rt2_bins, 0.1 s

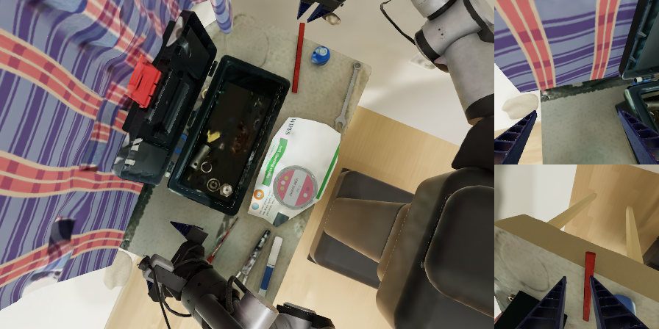R 434 -471 54, 29 26 -92, -90 -25 -36, 30. L 532 205 200, 80 -15 -58, -20 -98 -1, 103. Camera 398 19 984, 3 -6 -100, -93 -38 0

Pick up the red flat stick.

0 126 129 125 128 128 128 181 128 128 128 128 128 128 0
